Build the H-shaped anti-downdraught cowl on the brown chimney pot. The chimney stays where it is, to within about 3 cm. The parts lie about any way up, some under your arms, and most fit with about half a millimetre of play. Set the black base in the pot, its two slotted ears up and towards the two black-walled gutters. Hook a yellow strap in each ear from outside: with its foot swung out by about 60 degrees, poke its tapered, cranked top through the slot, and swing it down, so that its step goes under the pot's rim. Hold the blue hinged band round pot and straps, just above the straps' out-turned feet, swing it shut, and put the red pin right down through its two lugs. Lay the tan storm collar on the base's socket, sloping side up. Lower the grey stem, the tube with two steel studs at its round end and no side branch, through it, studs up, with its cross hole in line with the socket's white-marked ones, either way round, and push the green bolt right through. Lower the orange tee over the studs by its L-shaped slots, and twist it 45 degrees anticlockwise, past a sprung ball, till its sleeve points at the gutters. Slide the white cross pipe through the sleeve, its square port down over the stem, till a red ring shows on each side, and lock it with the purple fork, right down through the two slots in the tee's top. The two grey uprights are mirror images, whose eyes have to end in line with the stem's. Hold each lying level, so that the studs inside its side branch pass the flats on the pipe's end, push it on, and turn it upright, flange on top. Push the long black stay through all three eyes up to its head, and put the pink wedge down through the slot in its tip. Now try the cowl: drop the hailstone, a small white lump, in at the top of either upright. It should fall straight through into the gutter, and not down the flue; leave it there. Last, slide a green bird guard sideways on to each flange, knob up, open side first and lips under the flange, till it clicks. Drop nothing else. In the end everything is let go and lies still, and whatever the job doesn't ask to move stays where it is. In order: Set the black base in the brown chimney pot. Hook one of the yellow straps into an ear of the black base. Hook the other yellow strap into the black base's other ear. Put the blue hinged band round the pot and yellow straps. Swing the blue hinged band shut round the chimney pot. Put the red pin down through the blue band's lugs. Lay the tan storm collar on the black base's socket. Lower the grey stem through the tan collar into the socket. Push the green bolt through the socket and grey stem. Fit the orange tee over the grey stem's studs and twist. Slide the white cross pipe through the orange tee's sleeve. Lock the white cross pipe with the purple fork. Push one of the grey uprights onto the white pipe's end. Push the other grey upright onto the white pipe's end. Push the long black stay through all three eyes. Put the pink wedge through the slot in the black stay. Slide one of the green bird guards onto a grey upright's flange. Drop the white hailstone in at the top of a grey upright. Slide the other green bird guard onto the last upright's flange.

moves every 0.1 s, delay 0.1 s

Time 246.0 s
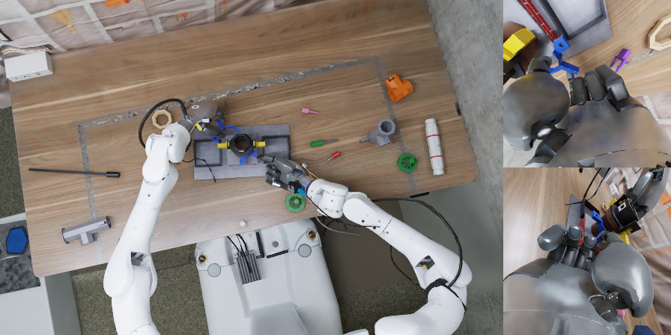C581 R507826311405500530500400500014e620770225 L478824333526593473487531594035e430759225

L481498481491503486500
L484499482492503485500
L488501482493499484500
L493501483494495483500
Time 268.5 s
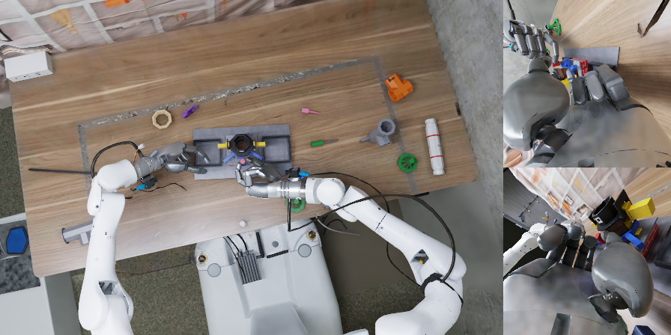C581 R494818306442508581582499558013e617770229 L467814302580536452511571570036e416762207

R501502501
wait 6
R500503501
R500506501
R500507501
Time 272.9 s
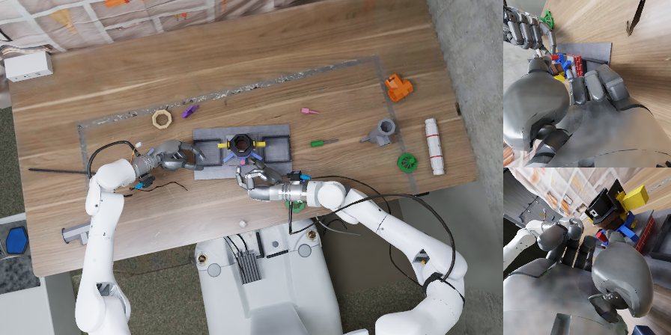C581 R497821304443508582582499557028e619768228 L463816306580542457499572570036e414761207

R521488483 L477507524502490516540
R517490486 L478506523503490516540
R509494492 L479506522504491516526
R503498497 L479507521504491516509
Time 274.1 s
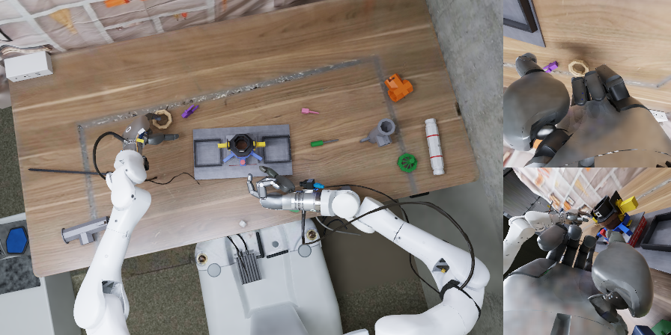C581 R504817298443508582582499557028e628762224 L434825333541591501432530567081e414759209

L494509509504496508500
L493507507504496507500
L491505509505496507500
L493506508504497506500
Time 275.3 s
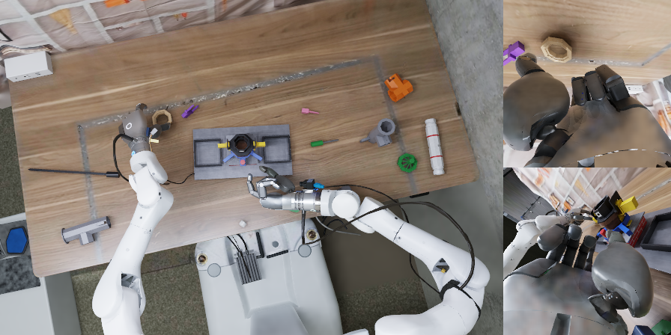C581 R504817298443508582582499557028e628762224 L425829343516597521420500560081e422765212

L500502499
hold
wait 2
L502509502
L504517503500499500500
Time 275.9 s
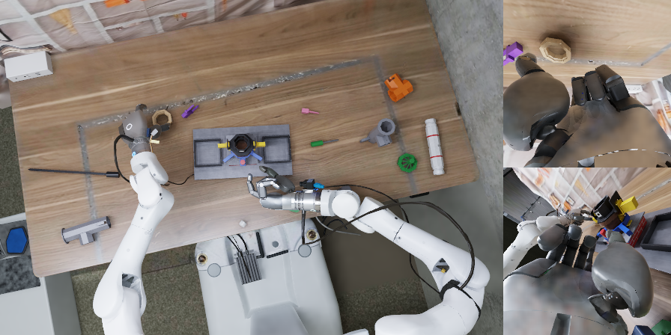C581 R504817298443508582582499557028e628762224 L425830343515597521420499560081e423766212

L504517501
L502515500
L500512501
L501512500
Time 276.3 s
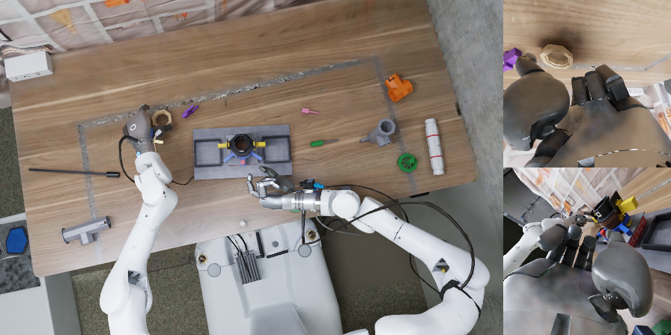C581 R504817298443508582582499557028e628762224 L426836344515597521419499559081e426768213

L501511500
L501509500
L501509500
L501507500
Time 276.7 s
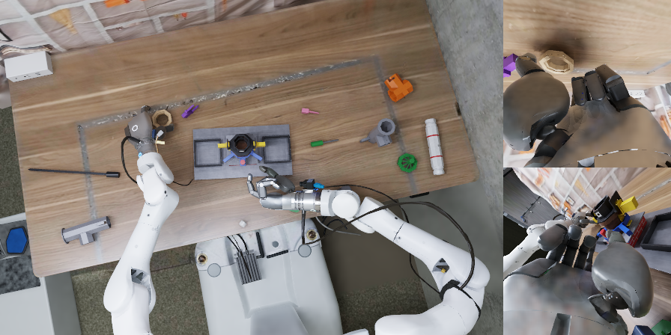C581 R504817298443508582582499557028e628762224 L427839344514597521419499559081e428768214

L501507500499500499494
L501508501500500499494
L500505501
L500503500
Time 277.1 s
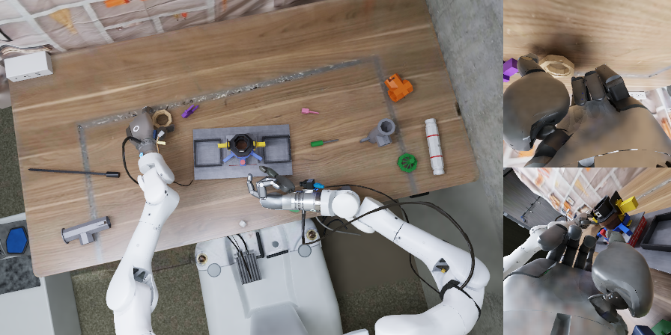C581 R504817298443508582582499557029e628762224 L427842344515597521419500559077e429769215

hold
hold
hold
L500500500500500500460
L500500500500500500460
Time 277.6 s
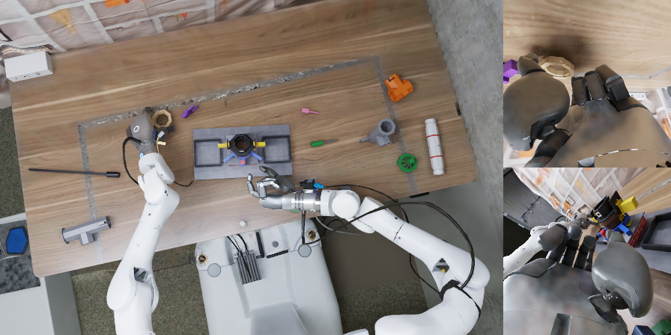C581 R504817298443508582582499557029e628762224 L427842344515597521419500559067e429769215

L500500500500500500460
L500500500500500500460
L500500500500500500460
hold
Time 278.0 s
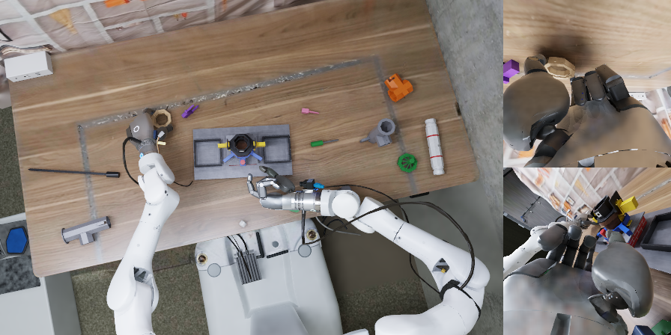C581 R504817298443508582582499557029e628762224 L427842344515597521419500559058e429769215

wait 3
L500489500
L500478500
L499472502
L499471503
L500482502
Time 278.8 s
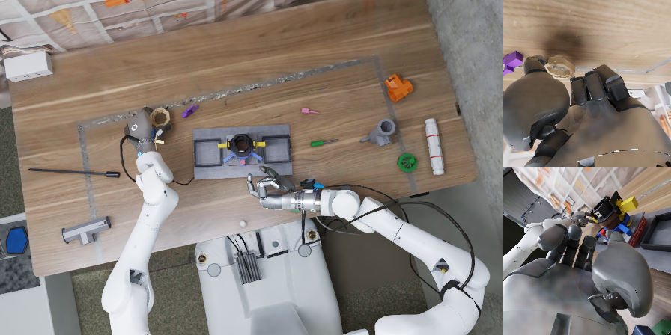C581 R504817298443508582582499557029e628762224 L427836344515597521419500559058e426768214

L500491502
L500498500
hold
hold
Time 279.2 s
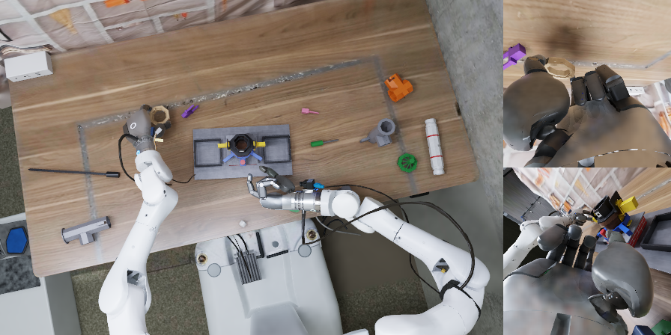C581 R504817298443508582582499557029e627762224 L427832344515597521419500559058e425766214

L498499500
L498499500
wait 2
R498497502498503504500 L503495499497498495490
R497493504496507509500 L507491498495497490490
R496491506494510513500 L510484499494497486490
R496492506493510514500 L511482498494497484490
R495491506492510514539 L510481498494496484490
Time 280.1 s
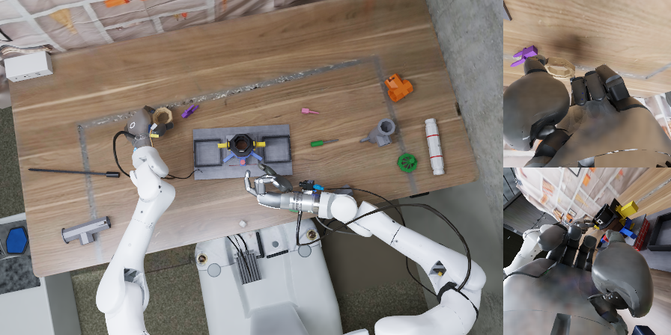C581 R503813300451505587586514548029e626765222 L431830342530595514419517555058e424764215

R495491507491511514539 L510481498494496484490
R494490507491511515534 L511481498494496483490
R494490506491510515517 L511481498494496482490
R495490506491510514508 L511483498494496482490
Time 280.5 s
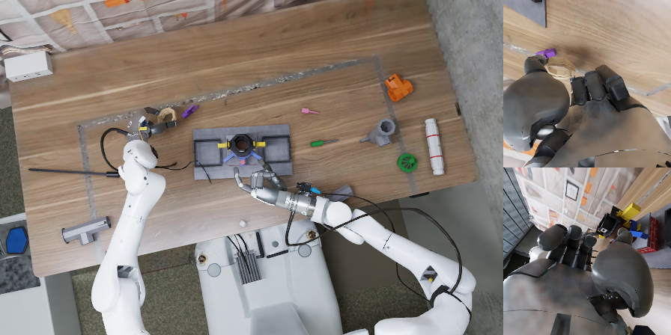C581 R501809303463507593587537532076e623771219 L436824340551586506423542548058e423760218

R495489507490510514500 L511483498494497483490
R494488507489510514500 L511483498495497483490
R493487507489510514500 L510483498495496482490
R493486506489509514500 L511484497495496482490
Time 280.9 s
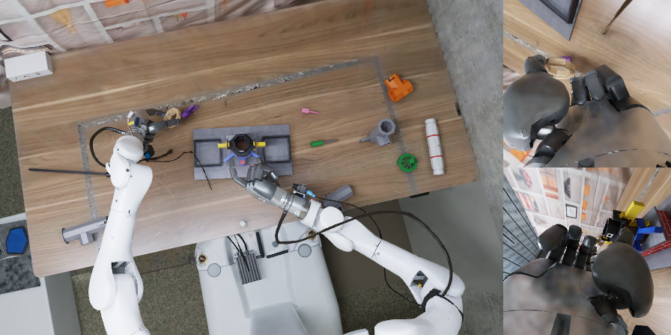C581 R499805306475515596581557513080e618777215 L441818338570571502435564541058e422757220

R493487506489508514500 L511484497495496482490
R494486507488508514500 L511484497496497482490
R494486507487508513500 L511485497496497482490
R493485507487508513500 L511485497496496481490
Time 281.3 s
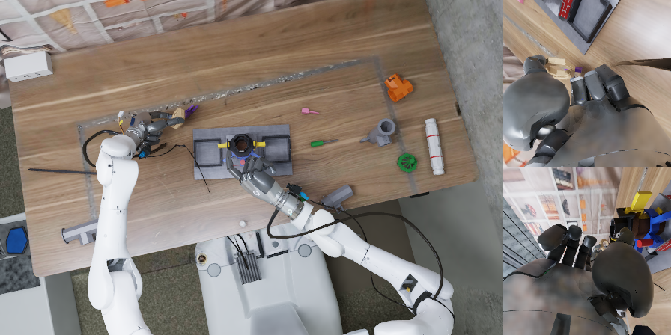C581 R497800309483527595569572492080e613781213 L446812336586551501452581533058e422755222

R492485507487507513500 L512485497496496481490
R493486507487506513500 L511486496497496481490
R493485508486506512500 L512487495497497481490
R494485508485505512500 L512487495497497481490
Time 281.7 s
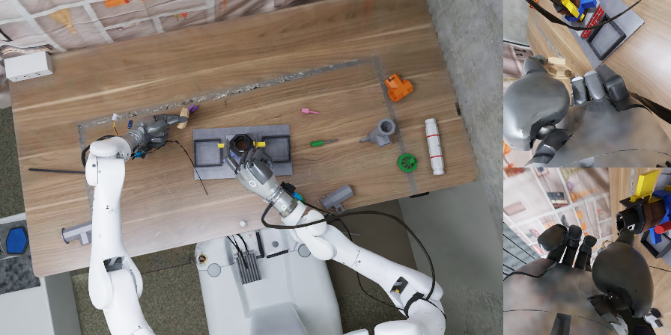C581 R494795312486543589554579471080e608785212 L451806335596526503474593527058e423755222

R493482508486504512500 L512487496497496481490
R494481509486504512500 L512487496497496481490
R493482509485504512500 L512488495498497481490
R493481510485503511500 L512487495499496481490
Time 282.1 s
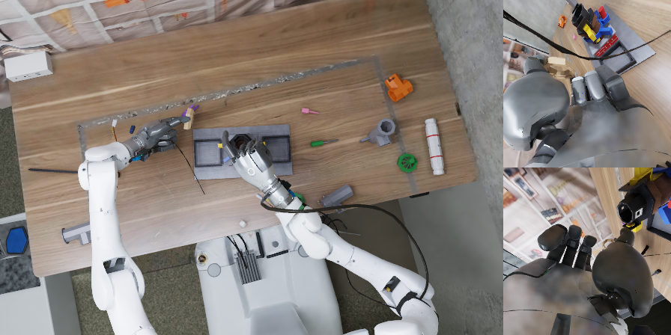C581 R492791315483559579539578450080e603787213 L456800333600501507498597522058e424757221

R493481510485502511500 L512488495498496481490
R494480511485501511500 L512488495499496481490
R495480511484501510500 L512486495500496481490
R496480511484500510500 L512488494499496481490e504515489
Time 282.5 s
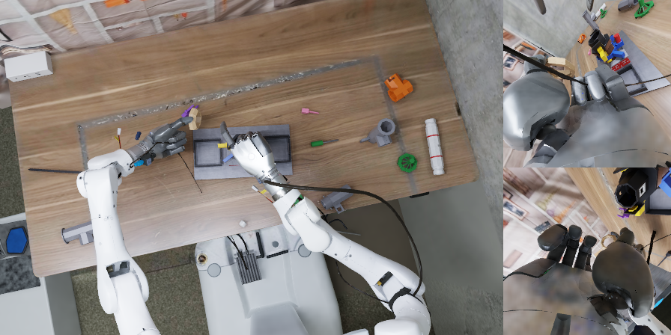C581 R489786318475574563526568431080e598788216 L461795331596474512523595521058e426762219

R495479512485499510500 L513487495500496481490e505515489
R496480512485498510500 L512490495500496482490
R496480513484498509500 L512490494500496481490
R497481514484498508500 L512488494501495481490
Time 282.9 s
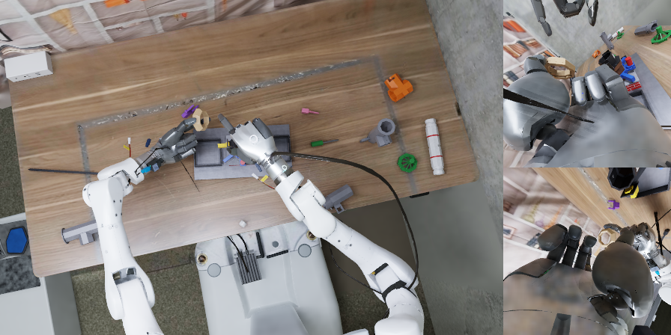C581 R487781321463582543520552417080e593787223 L467789329585450517546586523058e429769214

R496480514484497509500 L512487495501495481490
R497481514485496509500 L512488494501495481490
R497482514485495508500 L511487495502495481490
R498485513487496506500 L509490495502496485490e513515486
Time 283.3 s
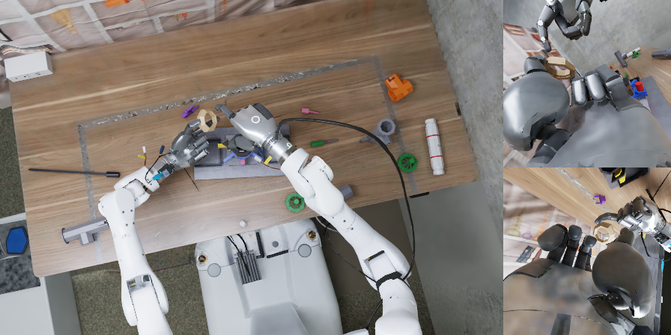C581 R484775324450585519521533408080e588784230 L472783327568429520565570528058e436777209

R499487512490497505500 L507493497501497489490e509511488
R500492508495498503500 L505500498500498495490
R501496505 L503501499
R501499502
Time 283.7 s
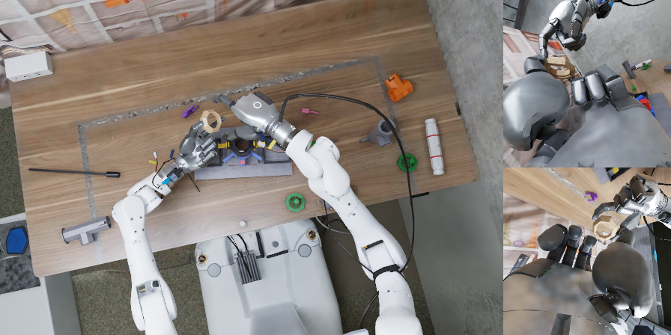C581 R484772327445583507523523406080e586781236 L474781325557421522573561531058e440781206

hold
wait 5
R494507501
R489514502
R490513500500499499500
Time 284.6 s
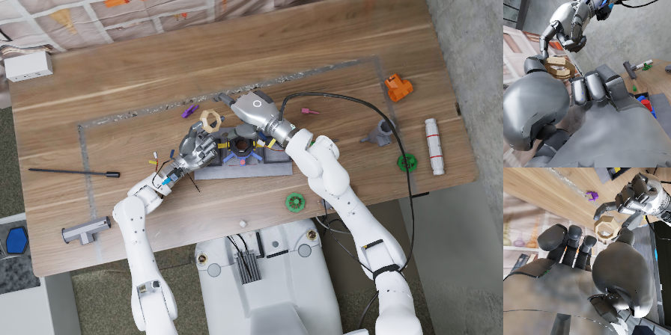C581 R483773328445583508523524406081e585781236 L474781326556420522573561532058e440781206

R491512500
R492510501
R492510500
R493509499
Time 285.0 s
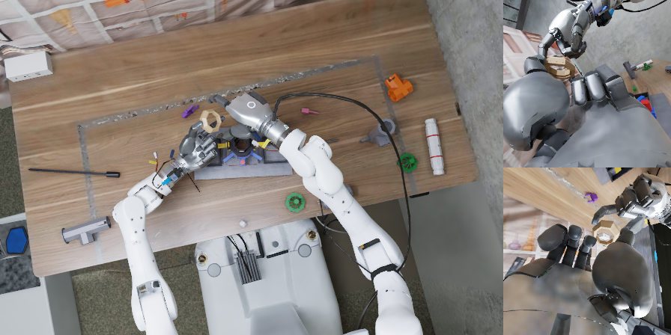C581 R480777328446584507524524406081e584781236 L474781326556420522573561532058e440781206

R494509500
R494508499
R495507499
R495507499500499500495
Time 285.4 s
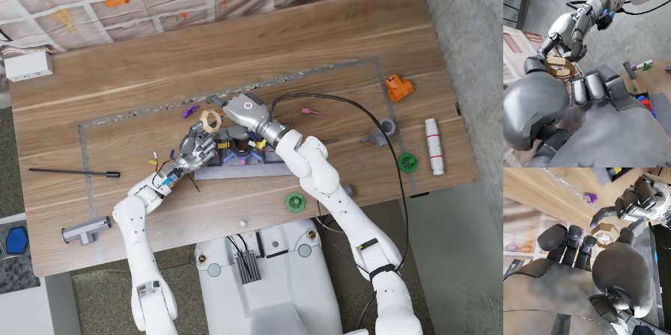C581 R478780329446584507524524406081e583781236 L474781326556420522573561532058e440781206

R495508499500499500495
R496506499
R497503499
R498501499
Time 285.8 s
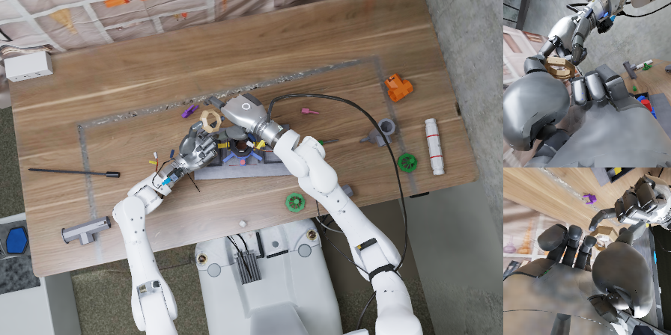C581 R477782329446584507524524406078e582781236 L474781326556420522573561532058e440781206

hold
hold
hold
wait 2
R500500500500500500460
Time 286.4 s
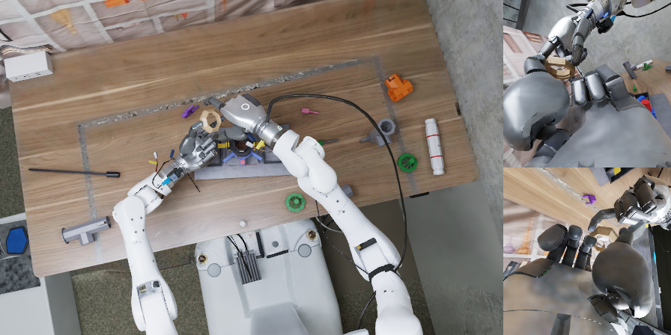C581 R476782328446584507525524406078e582781236 L474781326556420522573561532058e440781206

R500500500500500500460
R501500500500500500460
R501500500500500500460
R501500500500500500460
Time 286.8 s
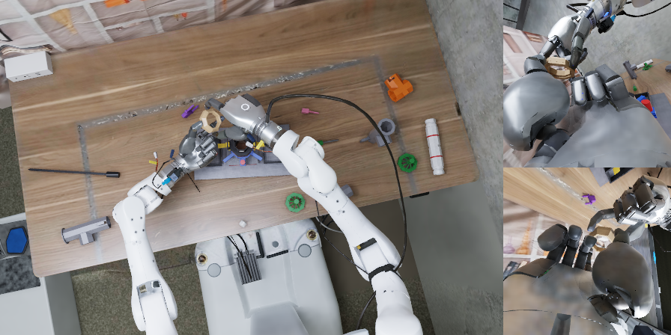C581 R476782328445584507525524406059e582781236 L474781326556420522573561532058e440781206

hold
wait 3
L500500499500500500508
hold
L500501500500500500516
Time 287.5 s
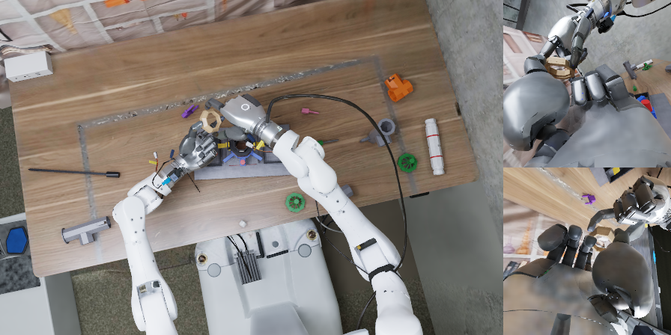C581 R476782328445583507525524406059e582781236 L474781326556420522573561532058e440781206

L501501500500501500516
L501501500500501500516
L500501501500500501510
L499501501500499501505
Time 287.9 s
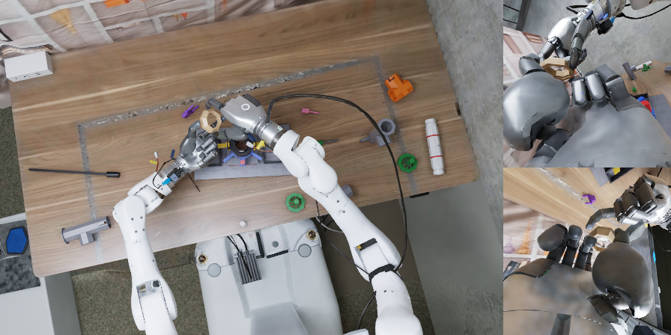C581 R476782328445583507525524406059e582781236 L475781325556420521574560531074e440781206

hold
L494507498e492497498
L490514497e489495499
L493516498
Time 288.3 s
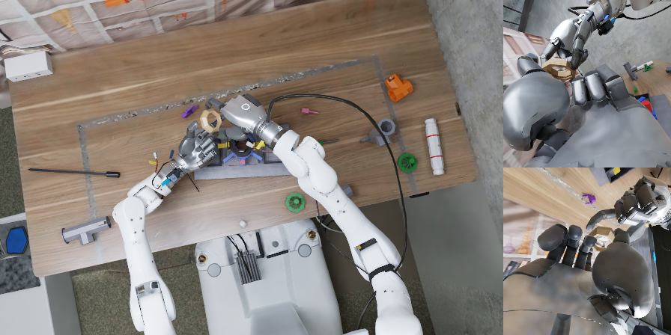C581 R476782328445583507525524406059e582781236 L473781325556420521574559532077e439781205

L495513498
L493510498
L492512498
L495509499
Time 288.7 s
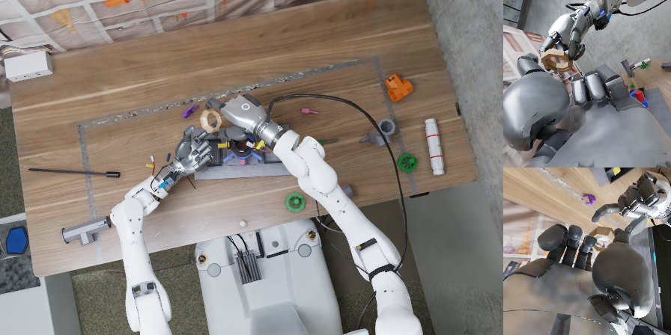C581 R476782328445584507525524406059e582781236 L470786324556420521573560532077e436780205

L495507499
L495507499
L495508499
L495508500
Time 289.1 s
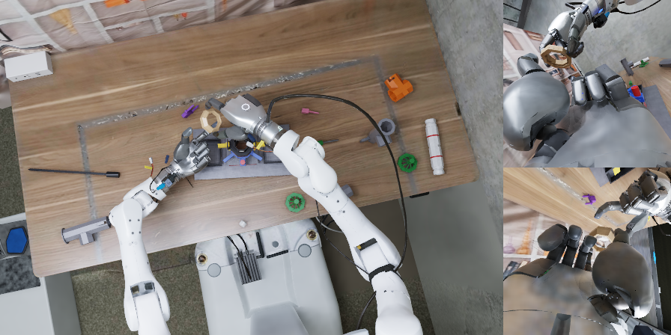C581 R476782328445584507525524406059e582781236 L469789323556420522574560532077e435779206

L495507500
L497504500
L498502500
hold
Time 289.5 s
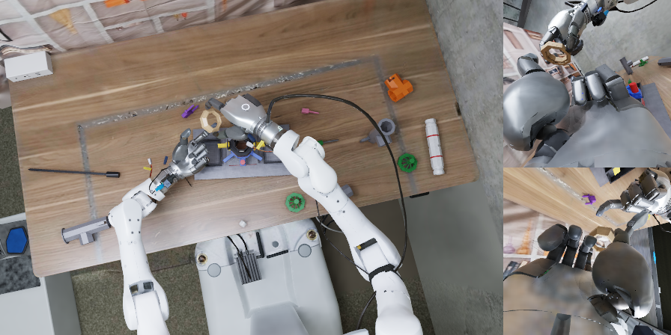C581 R476782328445584507525524406059e583781236 L468791323556420522573560532077e435778206

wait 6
R504503499501497496490 L499498500502502505500
R508507497503493493490 L498496500504505511500
R512510497504490489490 L497491500506506515500
R515512497504489487490 L498490500507507516500
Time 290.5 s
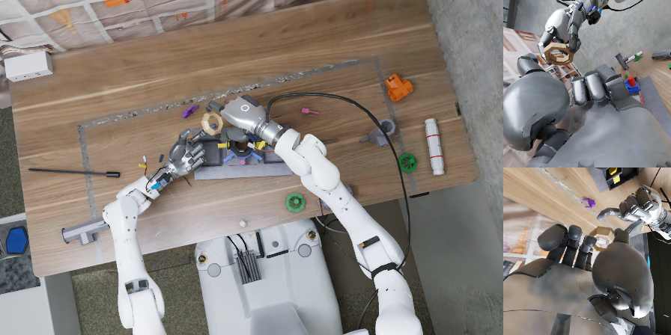C581 R478784327451587505533523408059e585780238 L467790322565426517568567531077e432775208

R516511497505489486490 L498490499507507517500
R516511497505489486490 L498490500507507518500
R515512496505489486490 L498490499507507518500
R516512497504490485490 L499489499507507517500
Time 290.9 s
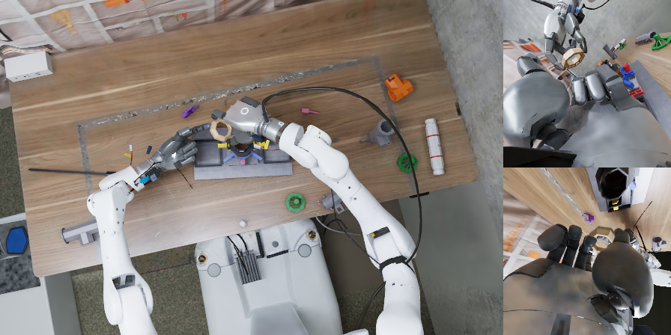C581 R484790324468595503551520416059e590774244 L465788322582443504553579532077e426769211

R516512496504491484490 L499489499506506518500
R515511496504491484490 L499489499506506518500
R515511496504491484490 L499488499506506518500
R515511496504492484490 L499489498506507517500
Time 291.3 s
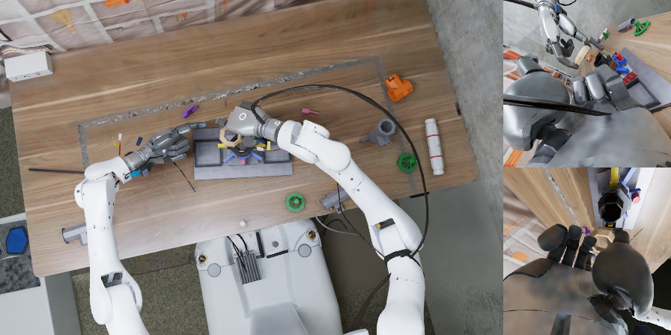C581 R490795322489599505565511425059e592768249 L464784321594466492534587535077e420763213

R510506498503496490490 L500492499504504511500
R507506499502497492490 L501494499502503507500
R508509498502496492490 L501498499501502506500
R507509498502496492490 L500496500502502506500
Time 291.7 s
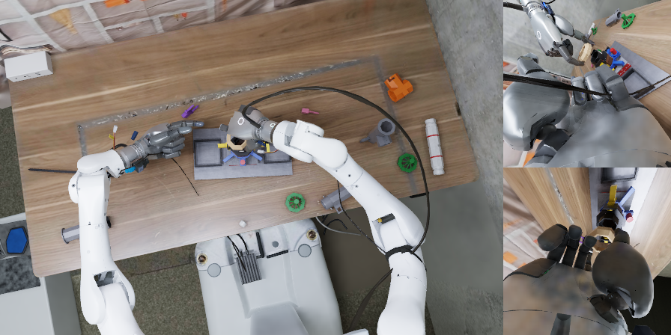C581 R494799321503600508571503430059e591764252 L463782321597481486523590538077e417758214

R505505499501498495490 L501497500501501504500
R502504500
R501505501e505496501
R501508501e506496501
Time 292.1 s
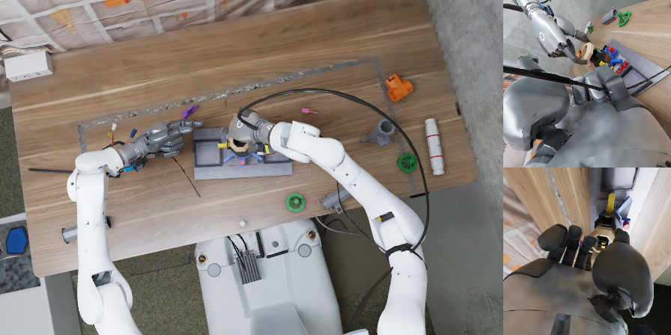C581 R495801320508599509573500432059e591763253 L463781321598486485519590539077e417757214

R502508501
R501508500
R501506500
R502504500
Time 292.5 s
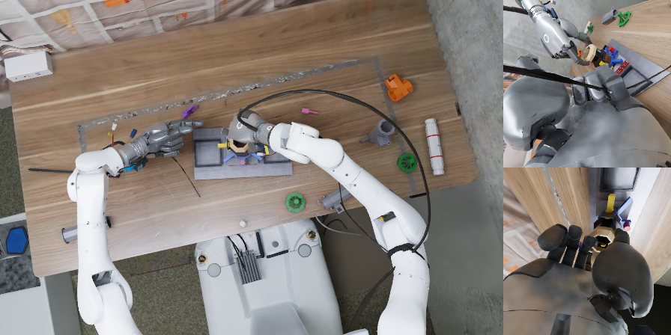C581 R495804320509599510573500432059e592763253 L463781321598486485519590539077e417757214

R501502501
hold
hold
hold
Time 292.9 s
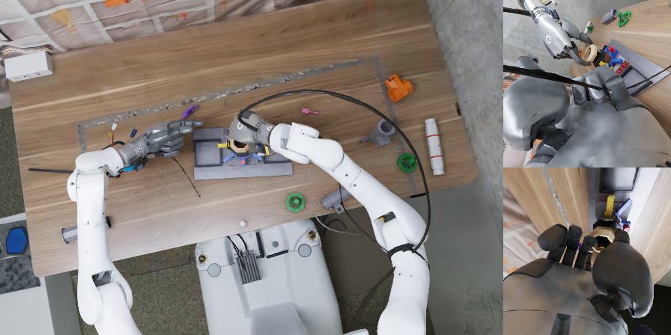C581 R495805320509599509573500431059e592763253 L463781321598486485519590539077e417757214

hold
R502500501497500503490
R503500502493500507490
R506501505491500508490
R507502506491501508490
R505503506495501505490
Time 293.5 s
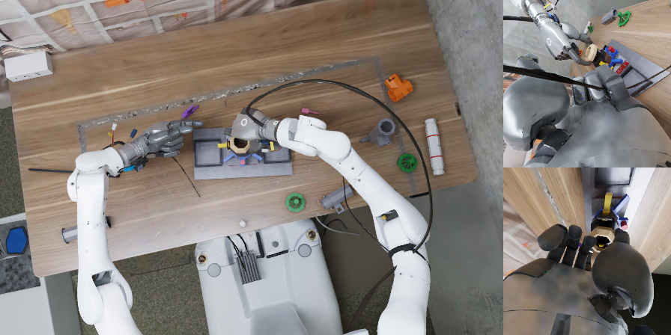C581 R495805320500600500574500432059e593762253 L463781321598486485519590539077e417757214

R503505504
R500504500
R499503498
R498502497501500499490
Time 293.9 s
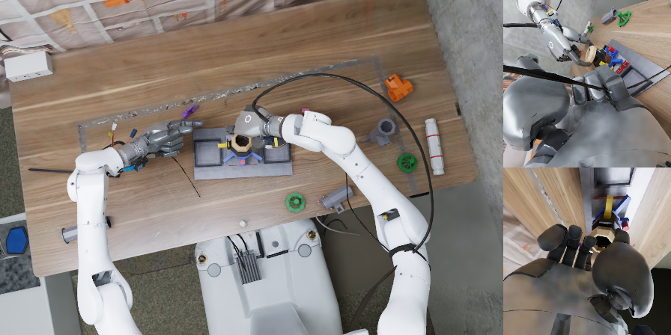C581 R496807321497600497573500432059e593762253 L463781321598486485519590539077e417757214

R497501497502500498490
R498501497503500497490
R498501498504500497490
R498501498504499496490
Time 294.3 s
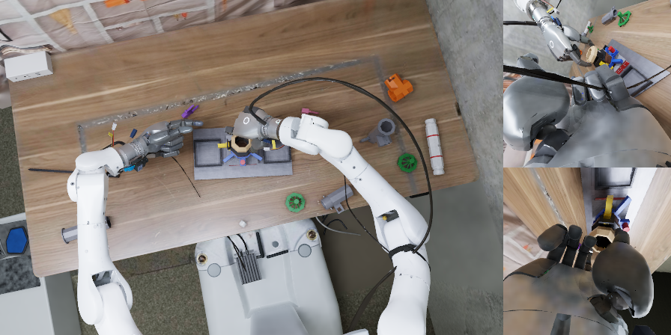C581 R496807321500600501573501431059e593763252 L463781321598486485519590539077e417757214

R499501498504499496490
R499502498505500496490
R500502498505500496490
R500502499503500497490
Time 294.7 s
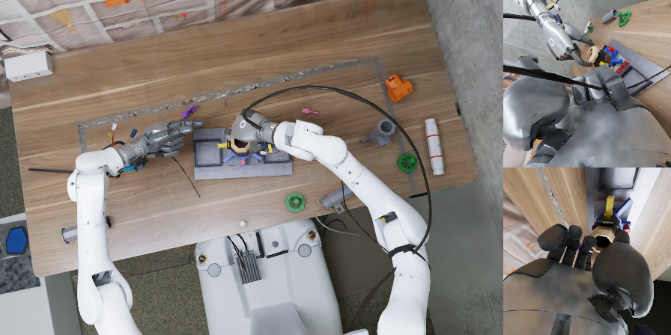C581 R496807321505600507573501432059e593763252 L463781321598486485519590539077e417757214

R500502499502500497490
R500502500
R500502500
R501502500
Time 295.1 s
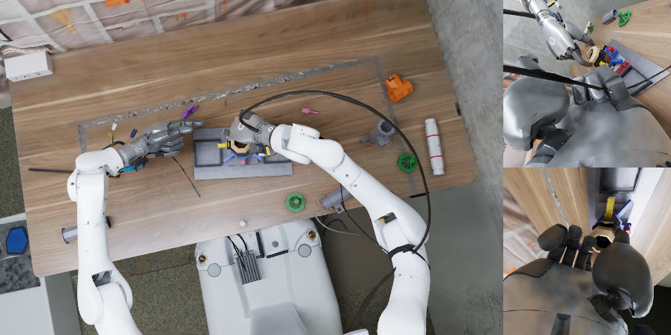C581 R496807321508599510573501432059e593763252 L463781321598486485519590539077e417757214

R501502500
R501502500
R501502500
R501502500
R501502500
R500501500500500500514
R499499501
R498499502500500500507
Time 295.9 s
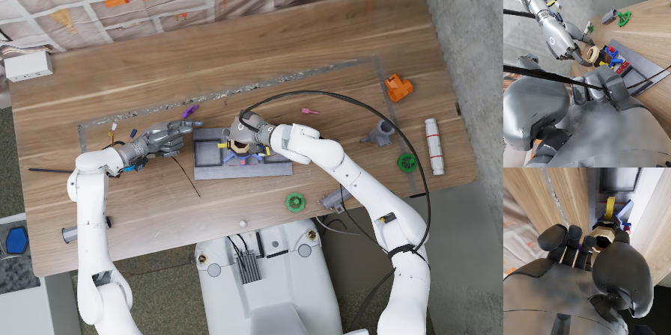C581 R496807321508599510573501432063e593763252 L463781321598486485519590539077e417757214

R497499502
R498500501500500500506
R498500501500500500508
R499499500500500500511
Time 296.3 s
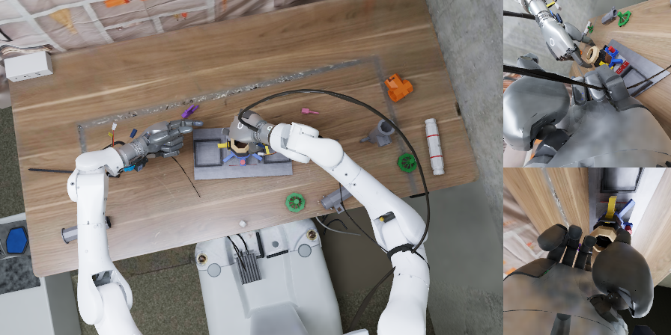C581 R495808321508599510573501432068e592763253 L463781321598486485519590539077e417757214

R499499500500500500508
hold
hold
hold
